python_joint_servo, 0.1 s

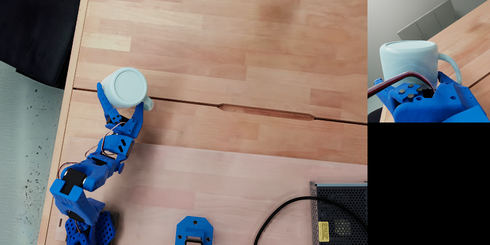R joints 9 25 54 -69 63, 283 -40 91, 97 -16 -18, -22 -84 -49, 82. Camera 168 -233 853, 10 10 -99, 20 -98 -8
arm.servo_j([0.158, 0.442, 0.946, -1.206, 1.101])
arm.gripper.move(0.082)

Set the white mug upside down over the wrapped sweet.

arm.servo_j([0.087, 0.440, 0.930, -1.232, 1.427])
arm.gripper.move(0.063)
